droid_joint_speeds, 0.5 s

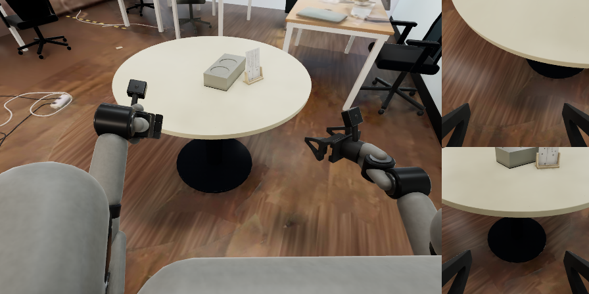R joints 22 32 20 -130 23 29 -33, 545 -250 111, 84 45 -31, 47 -88 0, 89. L joints 3 19 7 -134 7 78 -2, 568 286 138, 75 14 -65, 0 -98 -20, 89. Torso joints 578. Base. Camera 66 57 558, 69 -1 -72, -1 -100 1

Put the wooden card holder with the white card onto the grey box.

[0.00, 0.00, 0.00, 0.00, 0.00, 0.00, 0.00, 0.01, 0.00, 0.00, 0.00, 0.00, 0.00, 0.00, 0.00, 0.01, 0.000, 0.021, 0.000, 0.007]
